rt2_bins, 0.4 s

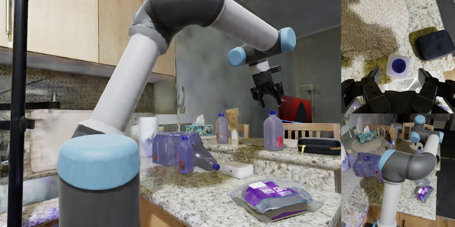R 766 52 324, 34 -8 -94, -21 -98 0, 66. Camera -87 -286 271, 62 78 3, 78 -62 -3

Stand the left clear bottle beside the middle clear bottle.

0 129 128 128 128 128 128 56
